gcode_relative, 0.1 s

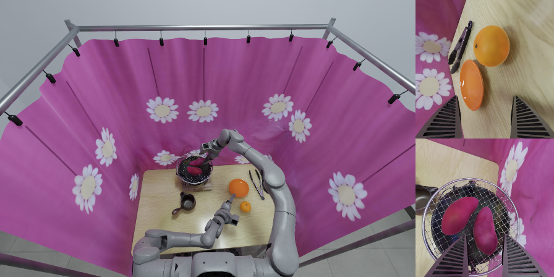R 668 44 265, 16 44 -88, 93 22 28, 62. L 457 -164 56, 70 -41 -58, -51 28 -81, 93. Camera -65 32 1307, 66 -2 -75, -1 -100 2

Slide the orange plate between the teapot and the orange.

T1 G91 G1 X0.0 Y0.0 Z0.0 A0.0 B0.0 C0.0 S64.9
T2 G91 G1 X0.0 Y0.0 Z0.0 A0.0 B0.0 C0.0 S95.2
